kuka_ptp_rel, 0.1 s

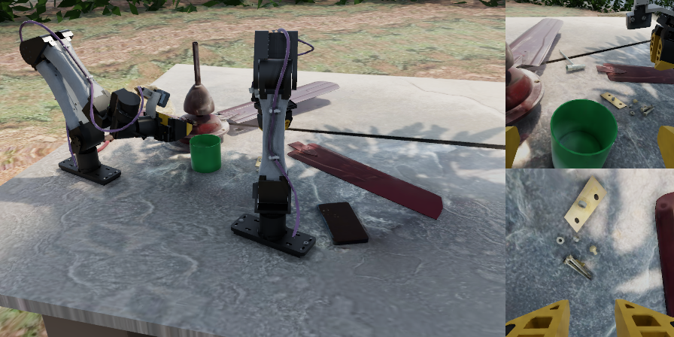R joints 28 97 79 -65 -2 -32, 290 -147 130, 9 9 -99, 87 -49 3, 27. L joints -91 61 14 23 -65 -30, 146 75 157, 90 -40 -17, -38 -91 15, 92. Camera -837 -781 711, 74 47 -48, 53 -85 -1

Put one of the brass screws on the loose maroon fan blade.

R: PTP_REL {A1 -0.15, A2 2.61, A3 -1.21, A4 2.79, A5 0.21, A6 -2.47}
R: GRIP(22.3)
L: PTP_REL {A1 9.12, A2 -7.85, A3 4.73, A4 -11.31, A5 10.94, A6 6.95}
L: GRIP(93.0)
